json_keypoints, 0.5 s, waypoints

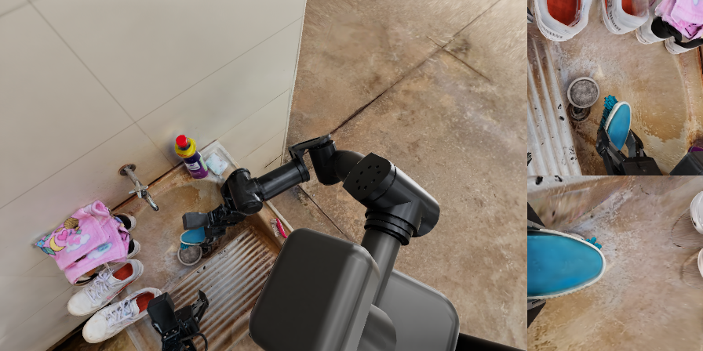R 423 -25 -49, 43 45 -78, 66 -74 -6, 62. L 338 161 84, 51 -36 -78, -61 -79 -3, 107. Camera 152 6 918, 17 -33 -93, -88 -47 0
{"right": {"points": [371.0, -79.0, 45.2, 395.6, 5.5, -46.1, 450.0, -55.4, -51.1]}, "left": {"points": [276.9, 204.4, 177.9, 299.1, 111.1, 82.1, 375.9, 211.6, 85.5]}}

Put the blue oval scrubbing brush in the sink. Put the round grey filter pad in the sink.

{"right": {"points": [386.7, -69.4, -20.0, 421.1, 3.6, -111.2, 451.0, -24.6, -113.2]}, "left": {"points": [238.4, 262.5, 194.1, 262.0, 164.2, 103.6, 339.8, 264.1, 103.9]}}
